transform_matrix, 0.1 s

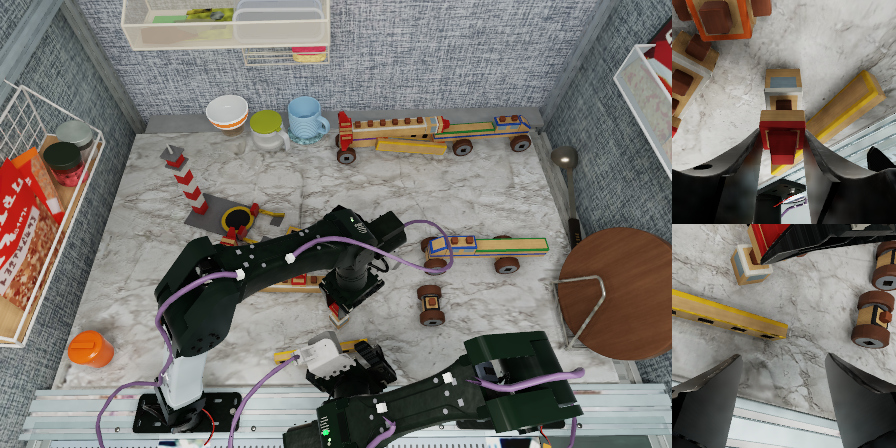R 83 -27 79, 89 2 -46, 28 -82 50, 69. L 184 12 69, 0 -3 -100, -78 -63 2, 31. Camera -117 3 859, 54 1 -84, -1 -100 -2
right matrix: 0.364 0.281 0.888 0.083 0.575 -0.818 0.023 -0.027 0.733 0.502 -0.459 0.079; gripper: 0.069
left matrix: 0.629 -0.777 -0.005 0.184 -0.777 -0.629 -0.028 0.012 0.019 0.021 -1.000 0.069; gripper: 0.031

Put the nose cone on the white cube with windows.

right matrix: 0.364 0.280 0.888 0.083 0.576 -0.817 0.022 -0.027 0.732 0.504 -0.459 0.079; gripper: 0.070
left matrix: 0.624 -0.782 0.000 0.182 -0.781 -0.623 -0.039 0.013 0.031 0.024 -0.999 0.066; gripper: 0.000
